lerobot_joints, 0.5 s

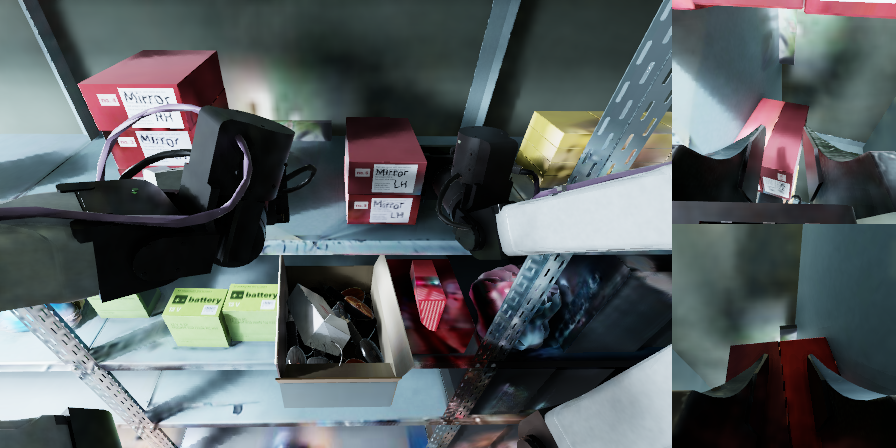R joints 12 83 38 37 12 91, 442 -160 53, 99 -1 -13, -13 -1 -99, 39. L joints -50 63 46 -9 -55 -110, 306 71 101, 96 13 -25, 25 1 97, 38. Camera -94 -2 338, 78 -2 -63, -2 -100 1
{"right_j1.pos": 11.8, "right_j2.pos": 83.4, "right_j3.pos": 38.4, "right_j4.pos": 37.4, "right_j5.pos": 12.4, "right_j6.pos": 91.1, "right_grip.pos": 45, "left_j1.pos": -50.3, "left_j2.pos": 62.6, "left_j3.pos": 46.0, "left_j4.pos": -8.9, "left_j5.pos": -55.3, "left_j6.pos": -109.7, "left_grip.pos": 44}

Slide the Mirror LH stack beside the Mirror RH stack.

{"right_j1.pos": 25.3, "right_j2.pos": 86.2, "right_j3.pos": 41.0, "right_j4.pos": 36.2, "right_j5.pos": 26.1, "right_j6.pos": 94.2, "right_grip.pos": 45, "left_j1.pos": -36.8, "left_j2.pos": 54.6, "left_j3.pos": 57.4, "left_j4.pos": -46.6, "left_j5.pos": -26.0, "left_j6.pos": -105.1, "left_grip.pos": 45}
